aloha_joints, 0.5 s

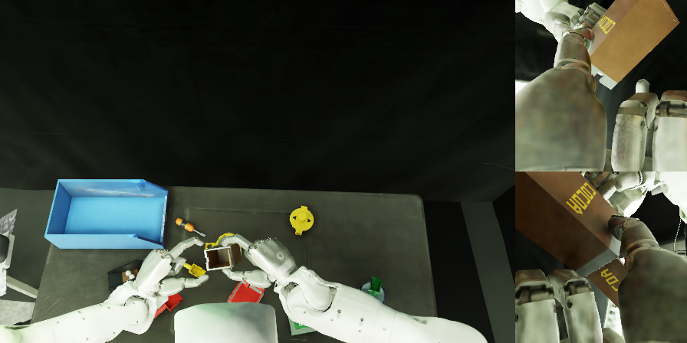R joints 75 -56 -7 120 -93 -34 -15, 380 26 272, 15 87 -47, -94 -2 -34, 48, tips -57 -66 198, -56 -127 198, -28 -80 96, -7 -84 89, 10 -90 78. L joints 71 -64 -19 110 -54 -58 37, 380 96 241, 27 -94 -22, 91 18 39, 72, tips -53 54 198, -52 138 199, -26 77 97, -6 78 93, 13 85 83. Camera 68 -38 1311, 47 0 -88, 1 -100 1
[1.231, -1.112, -0.332, 1.928, -0.938, -1.021, 0.637, 0.72, -0.053, 0.054, 0.198, -0.052, 0.138, 0.199, -0.026, 0.077, 0.097, -0.006, 0.078, 0.093, 0.013, 0.085, 0.083, 1.313, -0.984, -0.114, 2.100, -1.626, -0.591, -0.257, 0.51, -0.057, -0.066, 0.198, -0.056, -0.127, 0.198, -0.028, -0.080, 0.096, -0.007, -0.084, 0.089, 0.010, -0.090, 0.078]

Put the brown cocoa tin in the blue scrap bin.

[1.177, -1.022, -0.241, 1.900, -1.087, -1.007, 0.439, 0.75, -0.053, 0.054, 0.198, -0.052, 0.137, 0.199, -0.026, 0.077, 0.097, -0.006, 0.078, 0.093, 0.013, 0.085, 0.083, 1.313, -0.984, -0.114, 2.100, -1.626, -0.591, -0.257, 0.35, -0.057, -0.066, 0.198, -0.056, -0.126, 0.198, -0.028, -0.080, 0.096, -0.007, -0.084, 0.089, 0.010, -0.090, 0.078]
